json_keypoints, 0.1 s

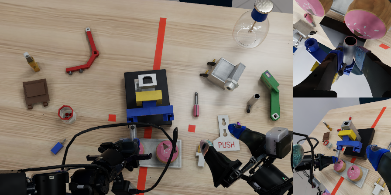R 221 -145 243, 65 73 -22, 53 -64 -55, 90. L 222 28 70, 63 -33 -71, -6 88 -46, 17. Camera 60 -25 895, 32 4 -95, 12 -99 0
{"right": {"points": [143.4, -232.7, 269.0, 192.1, -110.1, 273.5, 250.7, -180.5, 212.5]}, "left": {"points": [147.0, 67.4, 154.6, 221.0, 44.2, 61.3, 223.2, 11.9, 78.2]}}

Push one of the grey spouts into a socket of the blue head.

{"right": {"points": [143.6, -232.7, 269.3, 191.9, -109.7, 273.7, 251.0, -180.8, 212.4]}, "left": {"points": [151.2, 68.8, 155.6, 225.6, 38.0, 66.0, 226.8, 19.3, 75.9]}}
